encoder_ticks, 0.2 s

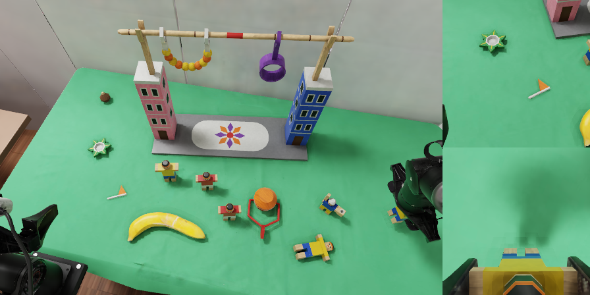R joints -9 96 -53 -28 42 79, 306 -430 87, 12 -33 -94, -93 -36 1, 57. L joints 1 1 -29 -2 69 -2, 99 302 240, 80 -1 -61, 2 -100 4, 100. Camera 10 -66 724, 49 11 -86, 21 -98 0
1941,3138,1450,1727,2531,2949,57,2061,2056,1723,2030,2835,2030,100

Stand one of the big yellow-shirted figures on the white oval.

2009,3089,1434,1744,2573,2870,16,2061,2056,1723,2030,2835,2030,100
